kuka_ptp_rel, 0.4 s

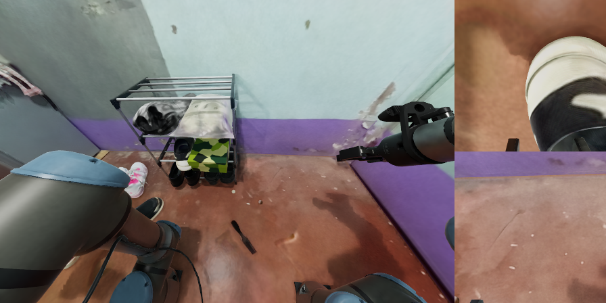R joints -72 -53 -110 -78 83 16, 371 -366 430, 51 0 -86, -1 -100 -1, 87. L joints -5 -86 -123 -85 94 -10, 144 590 110, -9 -38 -92, 99 5 -12, 41. Camera 77 8 762, 69 8 -72, 7 -100 -4

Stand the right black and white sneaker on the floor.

L: PTP_REL {A1 -1.48, A2 8.26, A3 3.67, A4 -11.75, A5 -11.83, A6 -17.80}
L: GRIP(40.4)
